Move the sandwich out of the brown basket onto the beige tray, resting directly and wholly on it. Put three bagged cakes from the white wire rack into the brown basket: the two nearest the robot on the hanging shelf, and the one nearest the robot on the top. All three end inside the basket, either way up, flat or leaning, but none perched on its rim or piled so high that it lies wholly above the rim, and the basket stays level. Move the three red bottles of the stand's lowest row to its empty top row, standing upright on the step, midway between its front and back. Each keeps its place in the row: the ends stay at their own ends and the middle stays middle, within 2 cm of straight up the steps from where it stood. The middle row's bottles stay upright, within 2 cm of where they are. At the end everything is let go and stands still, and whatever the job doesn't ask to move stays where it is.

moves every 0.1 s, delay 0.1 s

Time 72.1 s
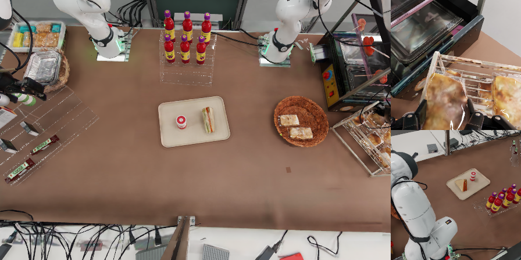C571 R712706340537587533566500425059e643607422

R469499511500505499490
R468498511500505499490
R468497511499504499490
R469498512499504500490
R470498512500504500490
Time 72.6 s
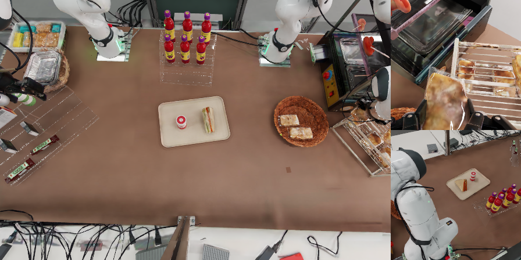C571 R697706345540587530560500420059e638601430

R469499512500504500490
R468499511500504499490
R469500511499504499490
R470502511499505500490
R472509510499505500490
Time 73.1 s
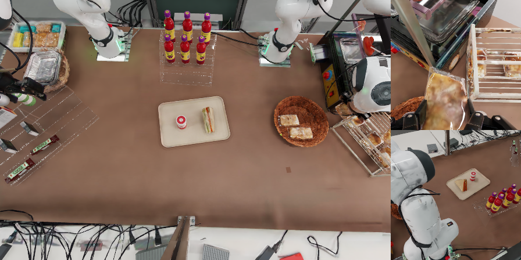C571 R679707351542587527553500415059e633597439

R474515510500505500490
R479523507500505499490
R483526506499505500490
R488529503499504500490
R490530503499504500490
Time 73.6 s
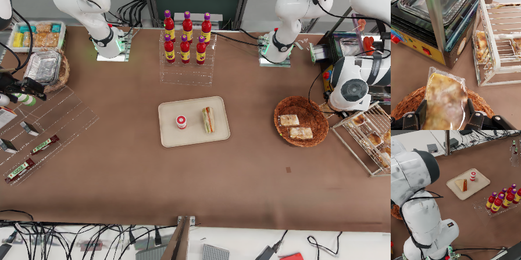C571 R667717355544587523545500411059e631596441

R492531501500504499490
R491532501499504499490
R493531501500504500490
R494531501499505500490
R497530501499504500490
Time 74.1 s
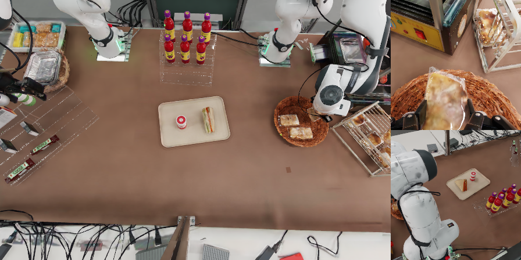C571 R663732356546587519538500408059e631598435

R498527500499504499490
R500519499
R501514498500502499490
R501511499
R501511499499502500490
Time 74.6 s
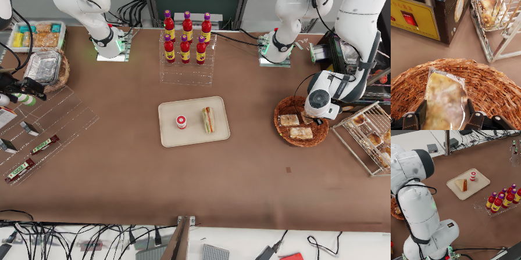C571 R662746356547587517533500405059e631602428

R501509499
R501506499
R501506500
R501506499
R501506499
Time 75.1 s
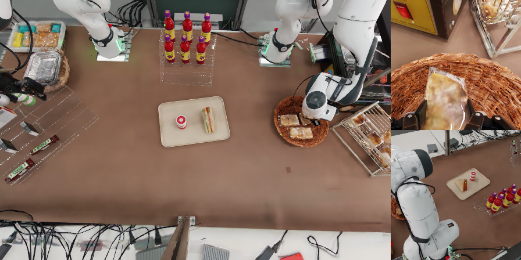C571 R662750356547587515531500405059e631603425

R501505498
R501502498
hold
hold
hold
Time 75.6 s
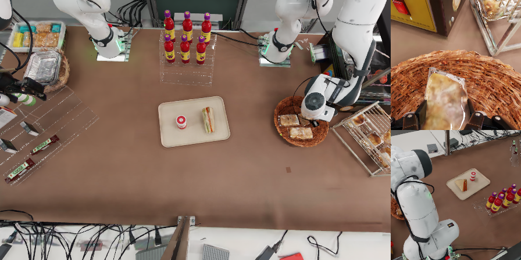C571 R662752356547587515531500405059e631605423

hold
R500499500500500500514
R500499501500500500514
R500499501500500500514
R500498501500500500508
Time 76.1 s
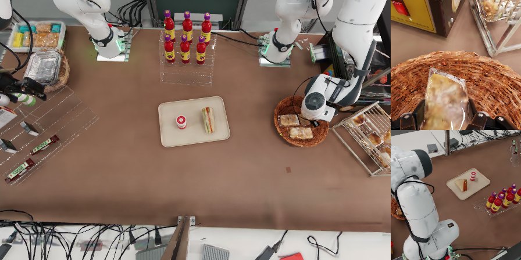C571 R662752356547587515531499405064e631604423

R500487500
R500475500
R495460500500500503515
R490455499499500505516
R483456497498500510513
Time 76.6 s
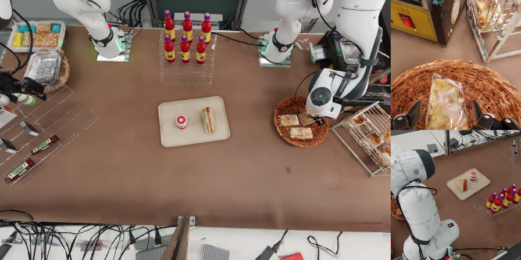C571 R662743355547587514531499405075e631601430

R479460496497500514500
R479468496497500514500
R484474498497500510500
R490488499499500505500
R496498500
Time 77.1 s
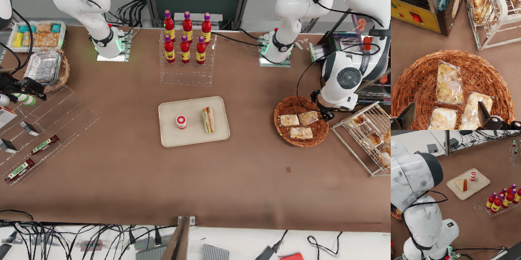C571 R653722353529595508531499405088e631594447

R500503501
hold
hold
hold
hold
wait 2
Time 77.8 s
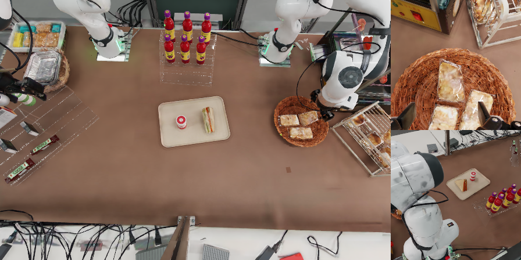C571 R652722353528596509531499405088e630594448

hold
hold
hold
hold
hold
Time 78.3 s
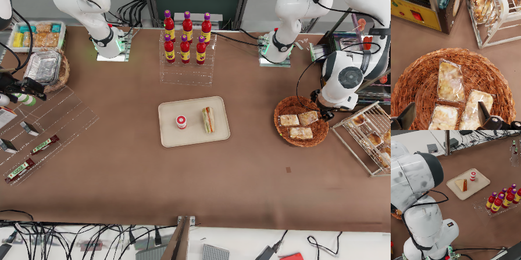C571 R652722353528596509531500405088e630594448

hold
hold
hold
hold
hold
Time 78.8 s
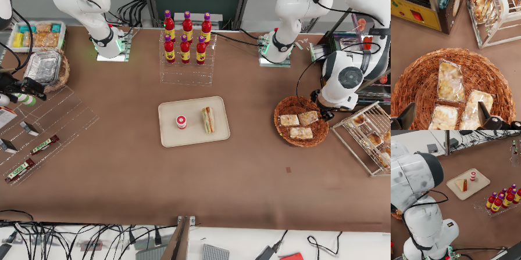C571 R652722353528596509531500405088e630594448

done
